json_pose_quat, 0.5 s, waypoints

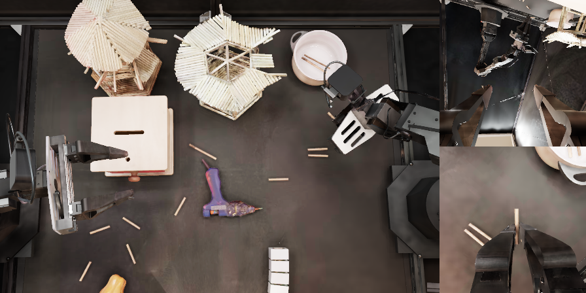R 185 -260 65, 25 23 -94, 69 -73 1, 3. L 57 144 244, 18 -98 -9, 96 19 -21, 58. Camera -2 -3 871, 16 -1 -99, -1 -100 1
{"right": {"position": [0.185, -0.260, 0.065], "rotation": [0.060, -0.915, -0.365, -0.160], "gripper": 0.003}, "left": {"position": [0.057, 0.144, 0.244], "rotation": [0.469, 0.409, 0.614, -0.486], "gripper": 0.058}}

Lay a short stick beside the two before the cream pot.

{"right": {"position": [0.152, -0.237, 0.053], "rotation": [0.091, -0.830, -0.534, -0.135], "gripper": 0.000}, "left": {"position": [0.057, 0.143, 0.244], "rotation": [0.469, 0.409, 0.613, -0.486]}}
